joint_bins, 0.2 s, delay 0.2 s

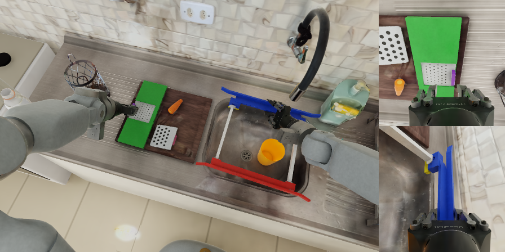R joints 45 70 -120 86 58 1 13, 703 -58 190, 70 46 -54, 62 -4 78, 35. L joints 101 56 -12 -101 33 -7 -9, 548 432 198, 52 -6 -85, 0 100 -7, 43. Camera 173 102 1025, 40 11 -91, 27 -96 0

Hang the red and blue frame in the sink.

126 129 127 124 124 133 126 0 130 131 127 129 128 127 132 109
